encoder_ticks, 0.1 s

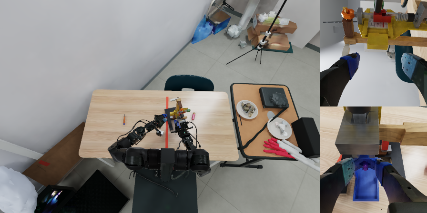R joints -1 16 -26 76 18 -3 0, 350 -87 91, 88 28 -39, 29 -96 -3, 26. L joints -22 -42 56 87 45 20 -17, 326 9 226, 57 -82 0, -3 -2 -100, 57. Camera -160 24 1328, 46 2 -89, 4 -100 0
2042,2229,1757,2911,2252,2009,2045,26,1800,1567,2683,3040,2564,2279,1855,57

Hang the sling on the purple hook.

2045,2228,1756,2904,2249,2010,2054,0,1800,1567,2683,3040,2564,2279,1855,57
